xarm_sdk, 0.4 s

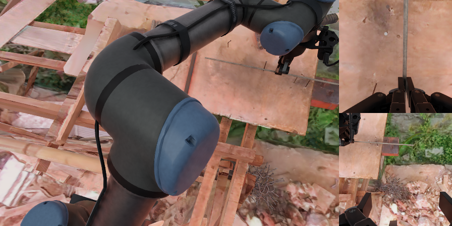R 370 -385 415, 44 1 -90, 2 -100 0, 88. L 623 -155 91, 0 0 -100, -100 7 0, 6. Camera 99 -14 776, 39 23 -89, 27 -95 -13
right.set_servo_cartesian([370.0, -385.0, 414.8, -179.9, -26.2, 0.9])
right.set_gripper_position(850)
left.set_servo_cartesian([623.0, -154.7, 91.0, -179.9, 0.1, -94.1])
left.set_gripper_position(57)

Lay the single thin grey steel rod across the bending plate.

left.set_servo_cartesian([623.6, -154.4, 18.0, -179.9, 0.1, -94.0])
left.set_gripper_position(3)
